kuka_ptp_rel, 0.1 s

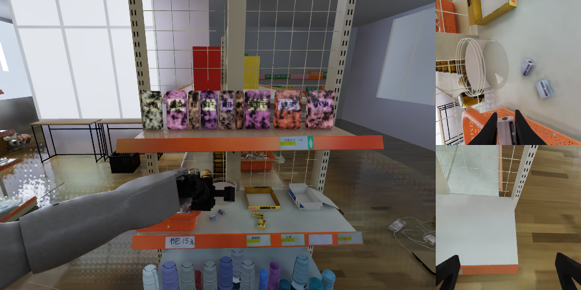R joints -2 -6 1 61 1 -9 -3, 607 -294 -440, 80 -10 -59, -1 -99 15, 89. L joints 83 41 -87 -87 6 29 32, 795 83 105, 71 -31 -63, -65 6 -76, 17. Torso joints -298. Base. Camera 142 61 517, 95 0 -31, 0 -100 0

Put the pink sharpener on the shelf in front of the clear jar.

L: PTP_REL {A1 1.10, A2 -2.37, A3 -1.78, A4 1.87, A5 -1.51, A6 2.74, A7 1.83}
L: GRIP(2.9)
